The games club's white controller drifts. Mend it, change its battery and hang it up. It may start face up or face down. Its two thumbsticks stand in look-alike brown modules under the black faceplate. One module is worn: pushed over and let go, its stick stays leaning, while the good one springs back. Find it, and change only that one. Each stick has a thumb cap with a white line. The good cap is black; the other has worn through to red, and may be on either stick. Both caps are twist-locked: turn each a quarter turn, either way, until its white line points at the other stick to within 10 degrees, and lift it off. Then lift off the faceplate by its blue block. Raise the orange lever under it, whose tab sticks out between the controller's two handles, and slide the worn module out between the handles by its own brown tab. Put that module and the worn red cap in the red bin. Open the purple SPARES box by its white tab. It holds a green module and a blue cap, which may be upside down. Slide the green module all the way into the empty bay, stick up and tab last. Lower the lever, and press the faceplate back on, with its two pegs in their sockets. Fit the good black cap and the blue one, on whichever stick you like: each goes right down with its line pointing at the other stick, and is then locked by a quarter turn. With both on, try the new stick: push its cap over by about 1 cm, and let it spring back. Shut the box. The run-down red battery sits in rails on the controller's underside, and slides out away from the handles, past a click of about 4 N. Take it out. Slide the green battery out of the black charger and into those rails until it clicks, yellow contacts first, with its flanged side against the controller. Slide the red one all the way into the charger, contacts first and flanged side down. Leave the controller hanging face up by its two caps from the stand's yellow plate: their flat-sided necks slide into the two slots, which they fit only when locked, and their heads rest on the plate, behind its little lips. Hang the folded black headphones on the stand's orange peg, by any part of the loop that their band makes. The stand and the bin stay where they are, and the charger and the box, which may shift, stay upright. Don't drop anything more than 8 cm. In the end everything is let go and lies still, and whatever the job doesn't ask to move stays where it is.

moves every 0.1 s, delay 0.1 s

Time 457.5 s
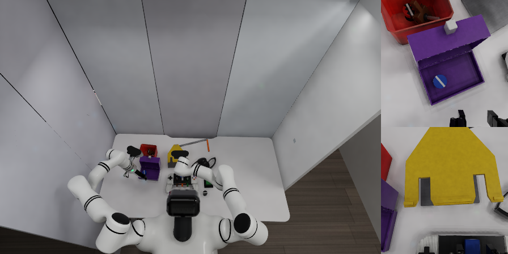C556 R494816374498597523600502502037e545728333 L431812368522597504584483448037e393717317

R546484512495500508500 L476524523507525510500
R557486501494501509500 L485516516504517507500
R556487485494501509500 L493510510502510504500
R558488478494501508500 L498504506501505502500
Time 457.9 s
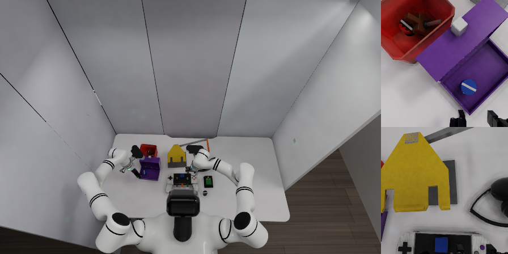C556 R510809374485598516599515504037e567726333 L422821376512599507564498423037e398720321

R558488478493501508500 L499501502
R557488477493501508500e555502465 Le500503498
R556488476493501508500e548501461
R551491475493501508500 L499501498
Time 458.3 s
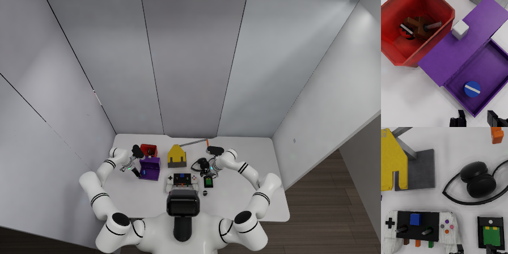C556 R531803365471596507596528503037e591726322 L422821377511599508561500421037e400721322

R545490478494501507500
R532493484496500504500
R521497490497501502500
R509498495
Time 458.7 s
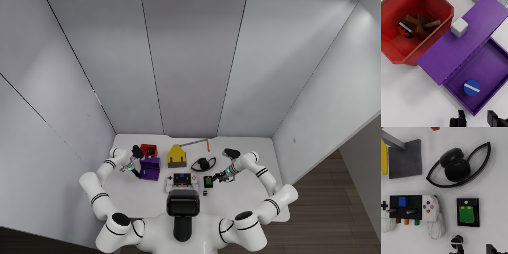C556 R546799358463593501593537501037e602724311 L421821377511599508561499421037e400721322

R504500498
hold
hold
L507504505
L514508511
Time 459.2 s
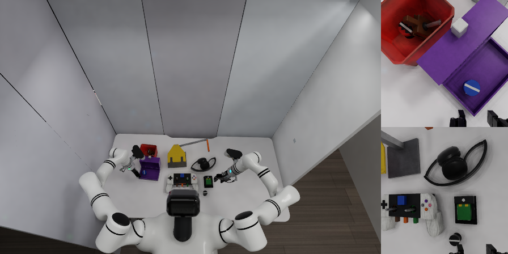C556 R547799357463593500593537500037e603724310 L421821377511599508561500421037e399721322

L518510512
L516510510
L512509507
L510507506
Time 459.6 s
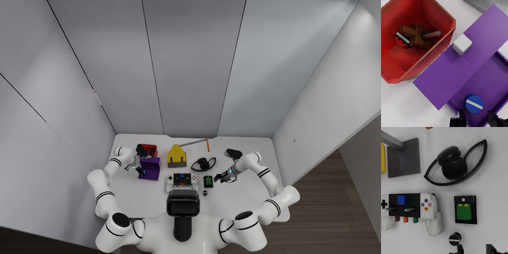C556 R547799357463593500593537500037e603724310 L426825381511599508562499421037e406724326

L508506505
L504503503
L503503502
L501505502
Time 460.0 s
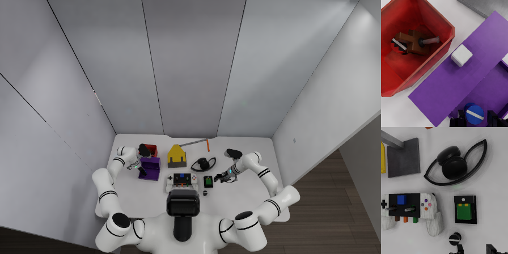C556 R547799357462593500593538500037e603724310 L429827382511599508561499421037e410725327

L503506501
L503506501
L502506502
L502504501
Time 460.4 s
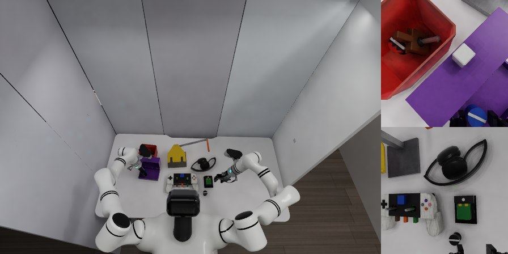C556 R547799357462593500593538500037e603724310 L429830383510599508561500421037e412726328

L503501501
L502500501
L501500501500500499494
L501499501500500499494
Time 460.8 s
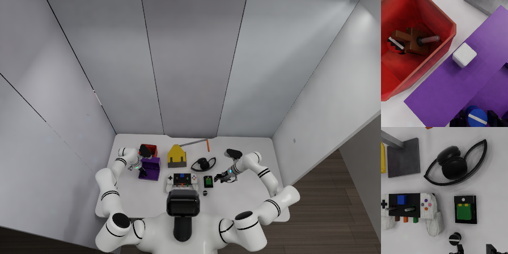C556 R547799357462593500593538500037e603724310 L429830383511599508561499421036e413727328

L501499501500500500488
L501500501500500500488
L500500500500501500488
L499500500500500500488
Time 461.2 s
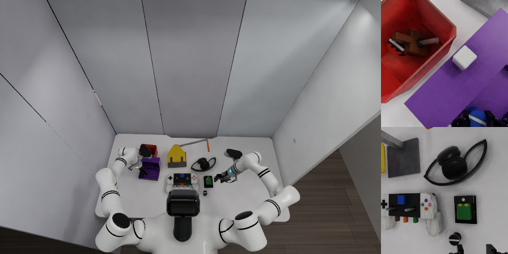C556 R547799357462593500593537500037e603724310 L430830383511599508561499421027e413727328

L500500500500500500494
L500500500500500500494
L499500500500500500494
L500500500500500500504
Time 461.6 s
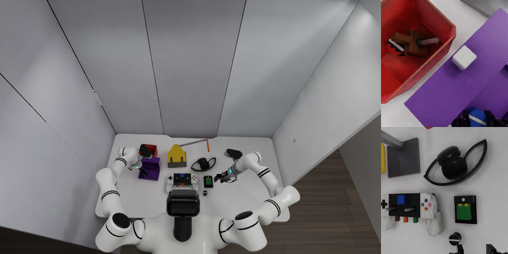C556 R547799357463593500593537500037e603724310 L430830383511599508561499421027e413726328

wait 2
L503487496500497500500
L507474492500495500500
L519472491499486501500
L530476490498475502500
L547479490499471502500
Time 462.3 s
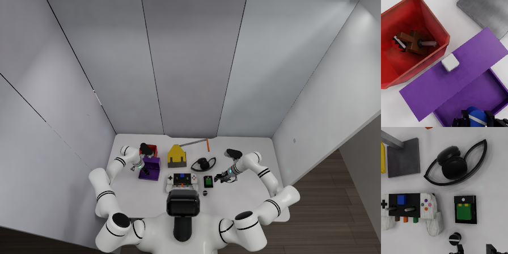C556 R547799357463593500593537500037e603724310 L434823380510599508572498431027e407723327

L552480490500467502500
L557481489500467502500
L558481489500467502500e540507515
L560481488501467501500e546509513
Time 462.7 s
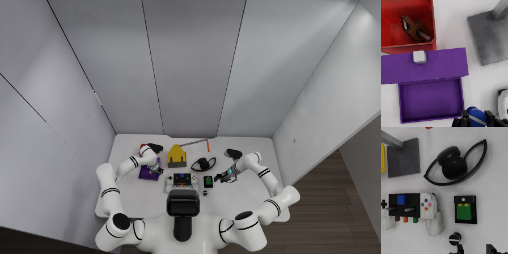C556 R547799357462593500593538500037e603724310 L457813375502599510599499484027e417721332

L561483485501467501500
L554487487502472501500
L548490490502475500500
L528503493501486500500
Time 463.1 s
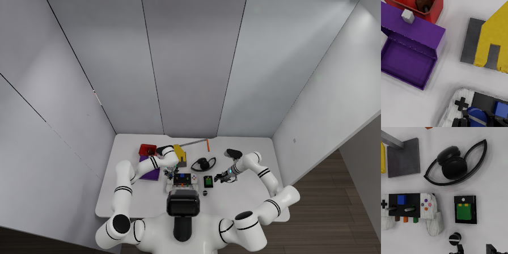C556 R547799357462593500593538500037e603724310 L479807370496599512594500534027e435723336

L514514496501497500500
L503511498
L501504499
hold
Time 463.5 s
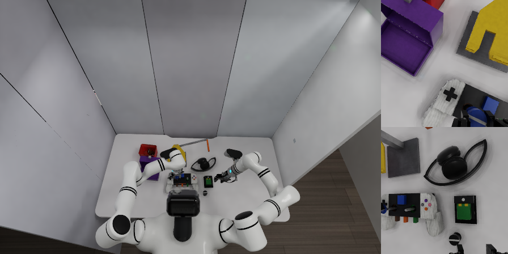C556 R547799357462593500593538500037e603724310 L484810369495599512591499542027e442724335

hold
L500503499500501501506
L500505499
L501506499
L501507500
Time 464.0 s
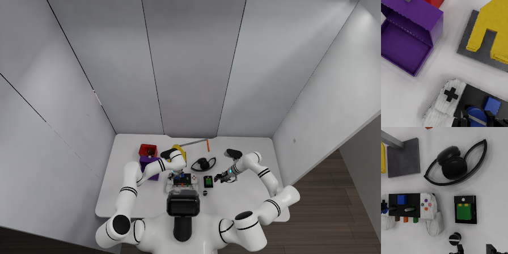C556 R547799357462593500593538500037e603724310 L484811369494599512591500541027e442725335

L500508499
L501509499
L500509499
L500508499
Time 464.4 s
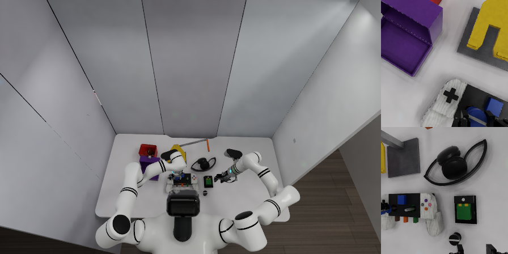C556 R547799357462593500593538500037e603724310 L484814368494599512591500541027e443726335

L500507500
L501506500
L500506499
L500506499
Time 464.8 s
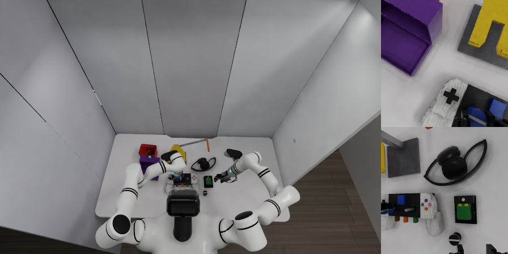C556 R547799357462593500593538500037e603724310 L484816368494599512591500541027e443727334

L500505500
L500503500
Le500496502
Le500496502
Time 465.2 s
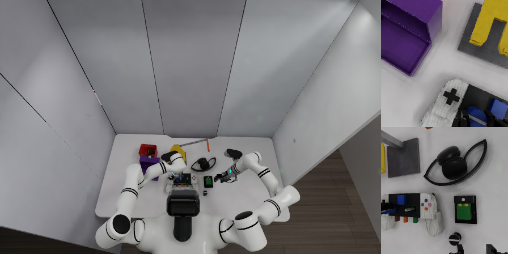C556 R547799357462593500593538500037e603724310 L484818368494599513591500541028e443728334

hold
hold
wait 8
L500501499499510500504
L500500499499520500500
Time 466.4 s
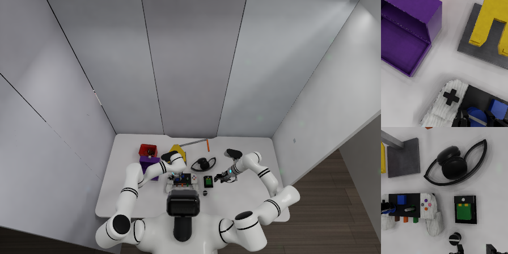C556 R547799357462593500593538500037e603724310 L484818369494599513591500541028e443727334

L500500499499531500500
L500500499500541500500
L500500500500543499500
L500500500500543499500
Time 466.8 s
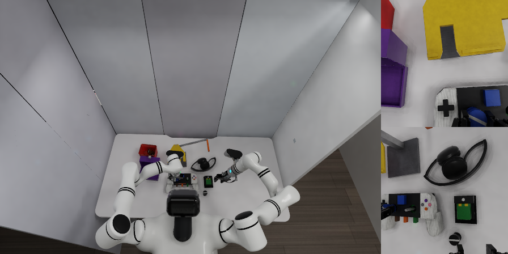C556 R547799357462593500593538500037e603724310 L485818368501599513599501486027e438726335

L499500500500542499500
L500500499499542500500e490501498
L499500499500539500500e494502498
L500501498500536500500
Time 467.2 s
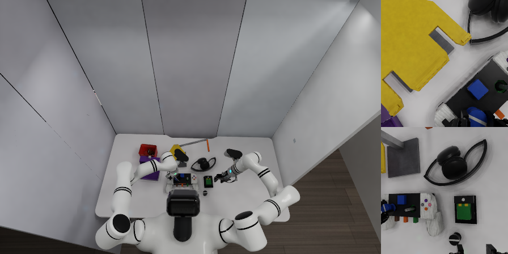C556 R547799357462593500593538500037e603724310 L485818368509599510569501427027e432724335

L499500500500525500500
L499500501499514500500
L499500500499507500500
hold
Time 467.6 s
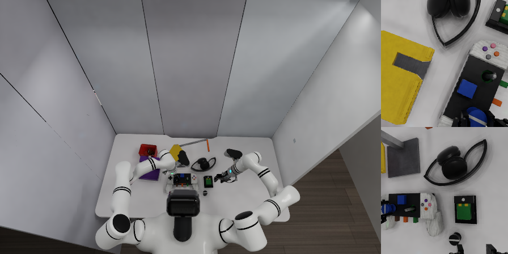C556 R547799357462593500593538500037e603724310 L485818368512599506541500409027e432724335

L500500500500500500515
L500499500500500500515
L500499500500500500511
hold
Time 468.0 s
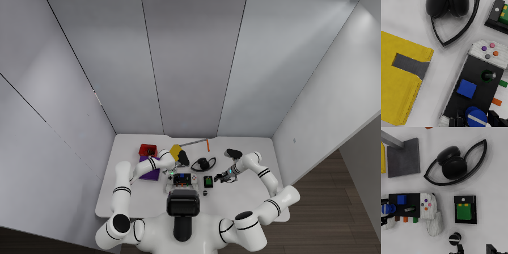C556 R547799357462593500593538500037e603724310 L485818368512599505540500409041e432724335

hold
hold
R499503498503492498500 L499490499
R497507497506485497500 L497481499
R493512496509473494500 L484479497499488497500
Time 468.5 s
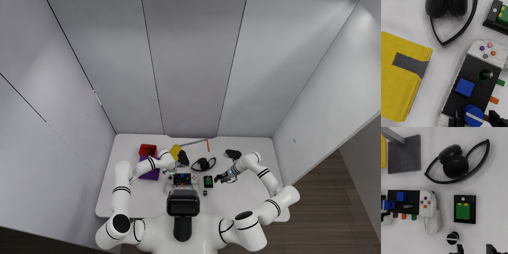C556 R547800356464593500593536505037e603724310 L485816367512599505541500409042e431723336

R491517495512464492500 L472481493496477494500
R488517495512460492500 L454485489492468492500
R489517494511460492500 L448486488491461490500
R488516495510460492500 L443488486489459490500
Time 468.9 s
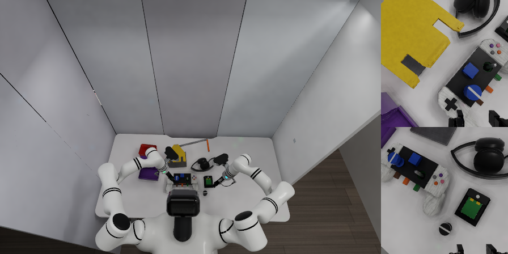C556 R546807354475597499582522553037e600725313 L477807365520598504565490425042e416721332

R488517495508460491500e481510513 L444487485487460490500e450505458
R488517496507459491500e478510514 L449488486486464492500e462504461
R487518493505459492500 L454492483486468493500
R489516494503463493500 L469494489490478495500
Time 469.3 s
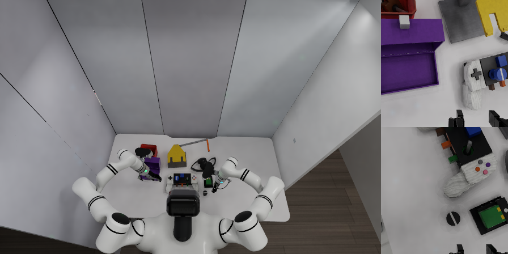C556 R542815351490600499530503595037e593727320 L454801359534594501592467481042e395722316

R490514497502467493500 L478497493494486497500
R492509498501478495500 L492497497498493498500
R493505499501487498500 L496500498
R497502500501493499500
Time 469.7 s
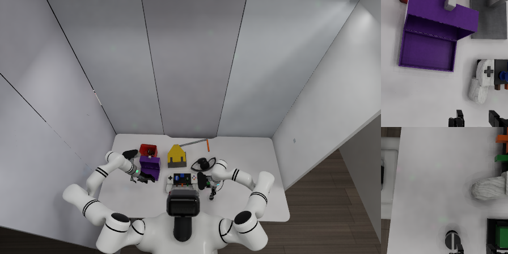C556 R539820349499600499490501600037e586728325 L447799356537593500593463501042e389721310

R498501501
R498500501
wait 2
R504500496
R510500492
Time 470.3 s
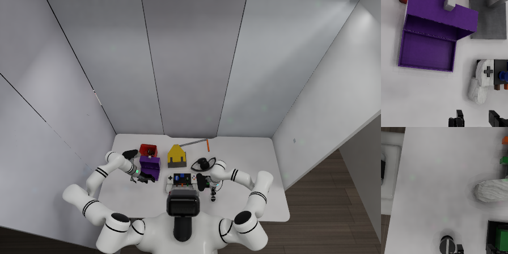C556 R539820349500600500486500599037e586728325 L447799356538593501593462501042e389721310

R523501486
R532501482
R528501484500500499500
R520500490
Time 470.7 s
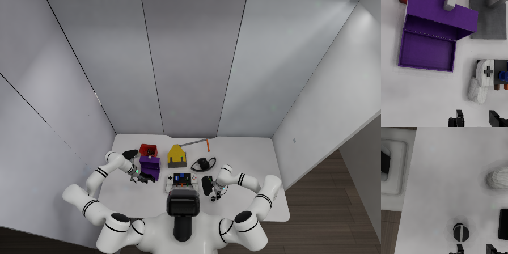C556 R547821343500600500485500599037e593727320 L447799356538593501593462501042e389721310

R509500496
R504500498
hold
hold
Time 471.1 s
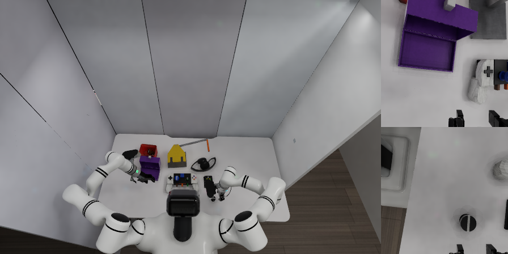C556 R550820341500600500485500599037e596726317 L447799356538593501593462501042e389721310

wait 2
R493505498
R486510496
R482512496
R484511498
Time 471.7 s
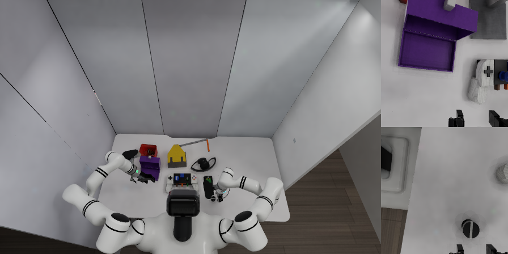C556 R548823340501600500486500599037e594728318 L447799356538593501593462501042e389721310

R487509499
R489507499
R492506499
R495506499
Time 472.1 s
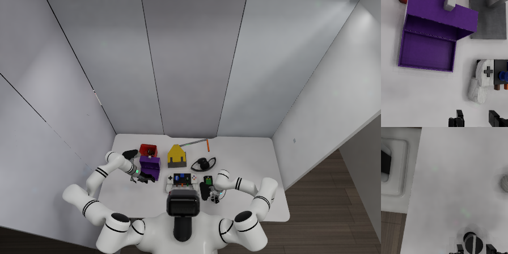C556 R543827339500600500485500599037e590732318 L447799356538593501593462501042e389721310

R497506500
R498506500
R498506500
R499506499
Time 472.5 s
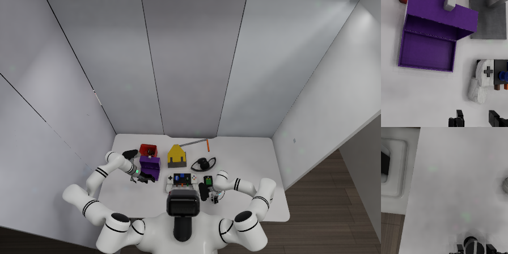C556 R542829340500600500485500599037e589733318 L447799356538593501593462501042e389721310

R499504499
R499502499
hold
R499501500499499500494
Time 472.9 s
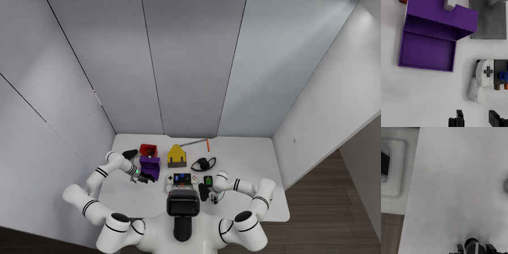C556 R542830339500600500485500599037e589733318 L447799356538593501593462501042e389721310

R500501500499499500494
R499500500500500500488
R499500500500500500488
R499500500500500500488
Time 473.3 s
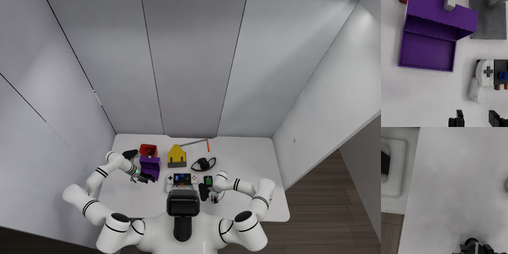C556 R542830339500600500485500599029e589733318 L447799356538593501593462501042e389721310

R500500500500500500488
R500500500500500500494
R500500500500500500494
R500500500500500500494
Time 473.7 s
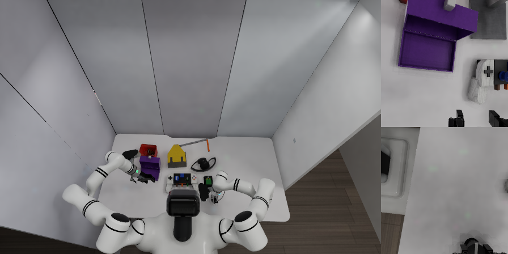C556 R542830339500600500485500599027e589733318 L447799356538593501593462501042e389721310

R500500500500500500504
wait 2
R496488503
R491476506
R483475514
R478480518500501500500
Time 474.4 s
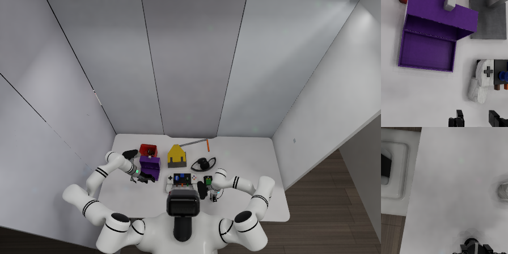C556 R539825341500600500485501599027e587732321 L447799356538593501593462501042e389721310

R478485516
R476487515
R474487517500501500500
R470485519
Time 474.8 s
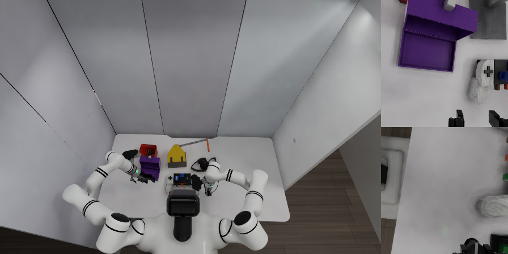C556 R530818348500600499487501599027e579729328 L447799356538593501593462501042e389721310

R482491511
R482491511500501500500e480500506
R477489516e473498509
R469487518
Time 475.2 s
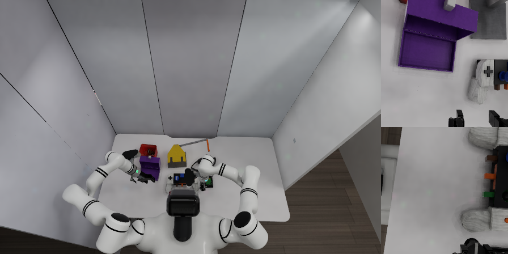C556 R522814354500600499489501599027e570727332 L447799356538593501593462501042e389721310

R481491510
R481491510500500500500
R478489515
R473487516501501501500
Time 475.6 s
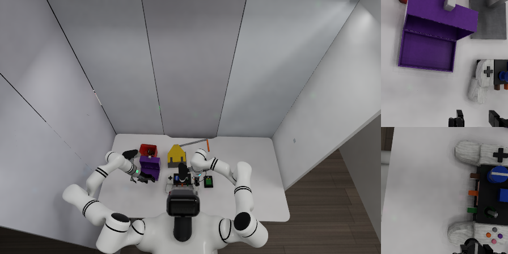C556 R513810360501600499489501599027e560724336 L447799356538593501593462501042e389721310

R481491511
R484494509
R485496509
R485497508
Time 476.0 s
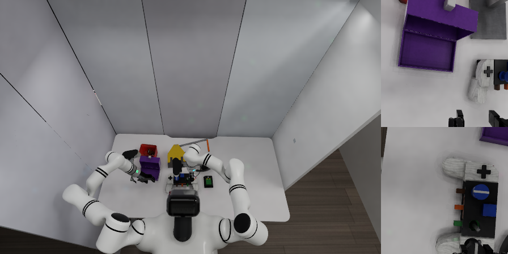C556 R507807365500600500490500600027e552721338 L447799356538593501593462501042e389721310

R488497506
R491498504500501500500
R494502502
R497505501
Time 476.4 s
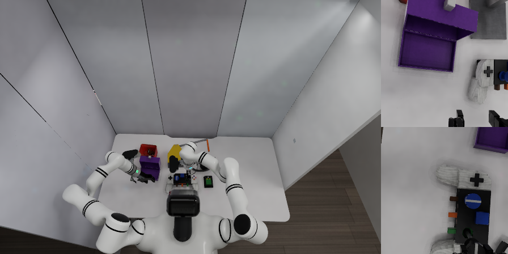C556 R502806368500600500491500600027e546719338 L447799356538593501593462501042e389721310

R498505501
R499505501
R499506501
R500506501
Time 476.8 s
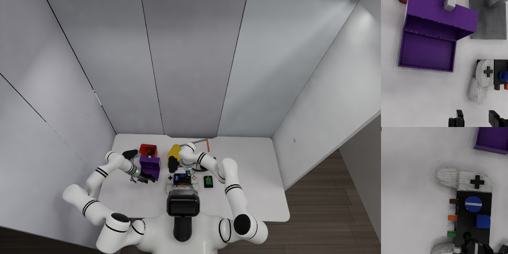C556 R501808368500600500491500600027e544719337 L447799356538593501593462501042e389721310

R501503501
hold
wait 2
R501503501500500500506
R501506502
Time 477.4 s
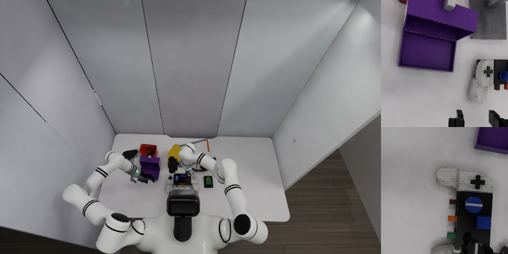C556 R501809368500600500491500600027e544720337 L447799356538593501593462501042e389721310

R501507501
R500507500
R500508499
R500509499
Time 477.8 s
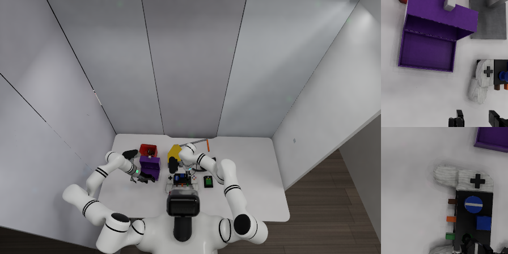C556 R501811368500600500491500600027e543721337 L447799356538593501593462501042e389721310

R500509499
R500508499
R501507499
R501506500
